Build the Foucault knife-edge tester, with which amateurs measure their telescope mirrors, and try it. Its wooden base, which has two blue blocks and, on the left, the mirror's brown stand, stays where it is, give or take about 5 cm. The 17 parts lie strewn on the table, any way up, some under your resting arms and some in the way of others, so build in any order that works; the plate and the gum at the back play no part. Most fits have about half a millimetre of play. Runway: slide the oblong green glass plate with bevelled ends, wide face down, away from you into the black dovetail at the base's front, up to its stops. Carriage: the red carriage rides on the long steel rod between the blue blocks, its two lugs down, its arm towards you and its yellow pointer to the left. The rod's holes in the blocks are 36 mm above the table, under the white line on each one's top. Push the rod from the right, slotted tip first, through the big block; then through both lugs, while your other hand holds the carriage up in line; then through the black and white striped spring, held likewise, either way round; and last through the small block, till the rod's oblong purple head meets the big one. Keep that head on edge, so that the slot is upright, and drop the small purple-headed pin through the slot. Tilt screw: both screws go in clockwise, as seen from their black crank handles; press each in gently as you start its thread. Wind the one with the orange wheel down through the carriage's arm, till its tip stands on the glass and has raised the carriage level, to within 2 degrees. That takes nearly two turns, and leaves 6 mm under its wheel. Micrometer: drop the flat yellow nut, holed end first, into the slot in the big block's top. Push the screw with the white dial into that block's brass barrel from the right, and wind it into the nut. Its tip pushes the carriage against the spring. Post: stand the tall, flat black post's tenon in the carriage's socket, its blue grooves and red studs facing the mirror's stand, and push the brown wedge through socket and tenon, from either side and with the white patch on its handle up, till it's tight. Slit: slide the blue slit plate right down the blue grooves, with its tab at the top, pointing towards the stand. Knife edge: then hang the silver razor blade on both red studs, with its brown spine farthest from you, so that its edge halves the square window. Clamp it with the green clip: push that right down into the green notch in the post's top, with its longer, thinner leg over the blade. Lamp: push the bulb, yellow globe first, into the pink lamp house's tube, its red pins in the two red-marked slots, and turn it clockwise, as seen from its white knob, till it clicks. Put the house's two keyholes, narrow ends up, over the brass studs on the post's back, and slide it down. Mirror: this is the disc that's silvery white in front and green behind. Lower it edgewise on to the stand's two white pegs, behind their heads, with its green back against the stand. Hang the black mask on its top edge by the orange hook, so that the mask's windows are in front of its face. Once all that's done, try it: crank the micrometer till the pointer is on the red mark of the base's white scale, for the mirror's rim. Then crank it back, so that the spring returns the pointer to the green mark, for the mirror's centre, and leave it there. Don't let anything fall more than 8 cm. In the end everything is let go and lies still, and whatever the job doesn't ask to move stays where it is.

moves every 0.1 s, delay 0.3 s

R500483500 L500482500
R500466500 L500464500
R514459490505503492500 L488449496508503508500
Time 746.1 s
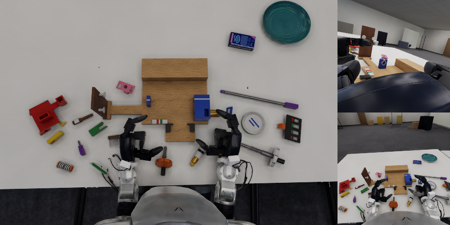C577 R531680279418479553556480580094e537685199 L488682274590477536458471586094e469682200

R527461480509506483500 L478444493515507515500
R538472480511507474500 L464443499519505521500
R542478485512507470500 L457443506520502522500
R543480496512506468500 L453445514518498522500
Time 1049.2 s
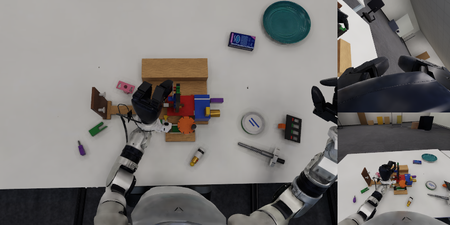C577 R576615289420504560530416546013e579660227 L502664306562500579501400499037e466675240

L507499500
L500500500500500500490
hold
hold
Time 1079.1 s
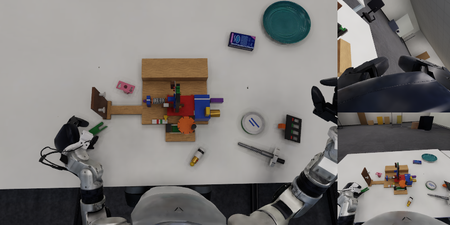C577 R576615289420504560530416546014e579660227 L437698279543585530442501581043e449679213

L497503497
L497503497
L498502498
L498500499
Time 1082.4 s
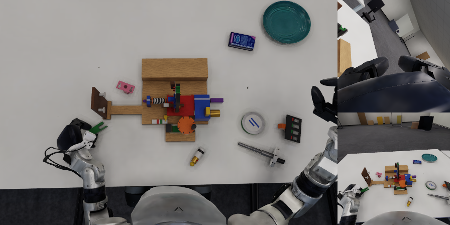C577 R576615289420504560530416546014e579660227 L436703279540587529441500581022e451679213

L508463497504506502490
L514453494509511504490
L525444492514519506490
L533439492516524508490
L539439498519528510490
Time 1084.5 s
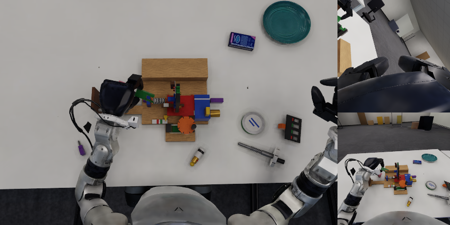C577 R576615289420504560530416546014e579660227 L479666301538585536536451579022e446671235

L499497502
L499498501
hold
hold
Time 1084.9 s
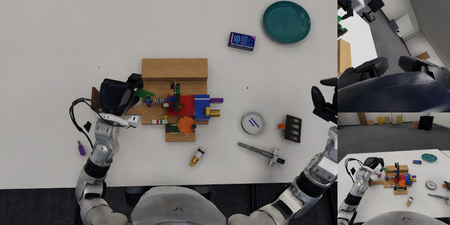C577 R576615289420504560530416546014e579660227 L479665302538585537536450579022e446671235

hold
L510482502509506507490
L520464504518512515490
L529457503524516521490
L531460501525517523490
L531467498524516525490
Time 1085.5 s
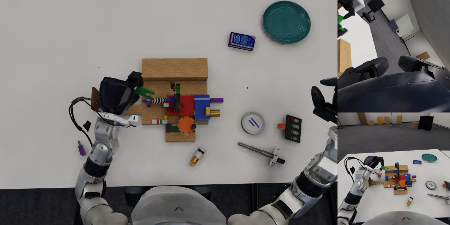C577 R576615289420504560530416546014e579660227 L481661303536584541540446574022e446669237

L531472497523516526490
L529481496521515527490
L528487496520514528490
L526497496518513529490
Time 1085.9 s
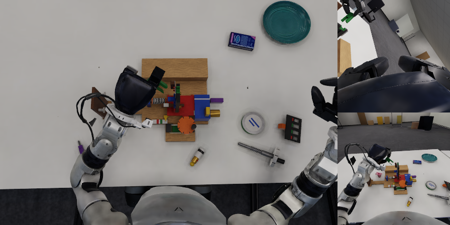C577 R576615289420504560530416546014e579660227 L492646303524575562569442544022e445662245

L524502495517513530490
L520509496514511530490
L516513497513510528490
L511511499509507523490
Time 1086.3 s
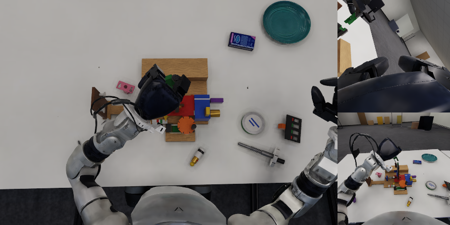C577 R576615289420504560530416546014e579660227 L502640301515562577591461514022e446654250

L506506500506505519490
L502502502503502510490
L498502503500500504490
L497501503
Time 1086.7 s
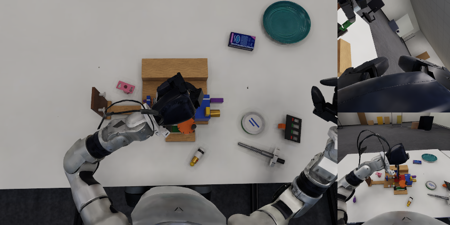C577 R576615289420504560530416546014e579660227 L509643298508552585599490497022e447649253

L497500503
L497500503
L497499503
L498499502
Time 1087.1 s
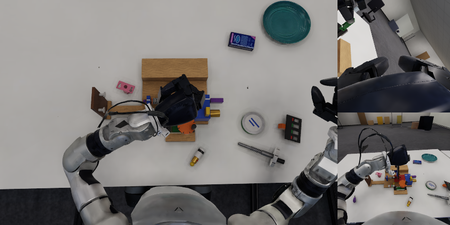C577 R576615289420504560530416546014e579660227 L509643298506550586600497495022e447647254

L498499501
hold
hold
hold
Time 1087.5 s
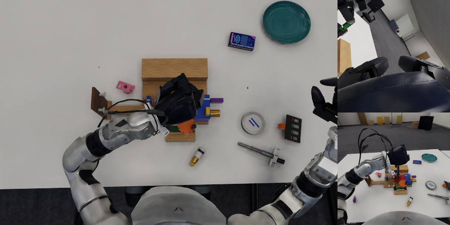C577 R576615289420504560530416546014e579660227 L509644299505551586600497495022e447647254

hold
L500503500
L499506500
L499505500
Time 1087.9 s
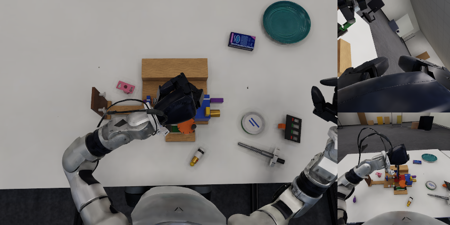C577 R576615289420504560530416546014e579660227 L509643299505551586600497496022e447647254

L500503500
hold
hold
hold
L501503500
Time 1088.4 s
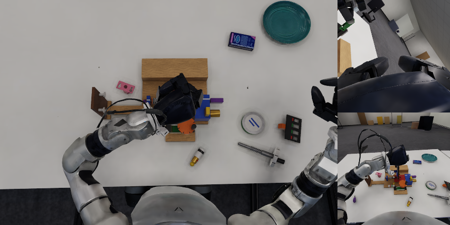C577 R576615289420504560530416546014e579660227 L508644299506551586600496496022e447648254

L501504500
L501504499
L501504499
L502504499501500500490
L502504499
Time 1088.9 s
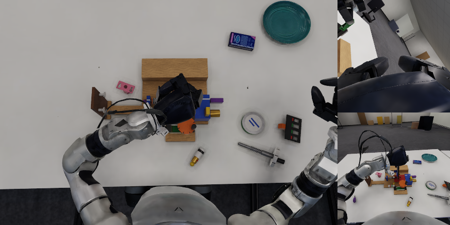C577 R576615289420504560530416546014e579660227 L508645299505551586600496496022e446648253

L502504499
L501504499
L501504499
L502504499
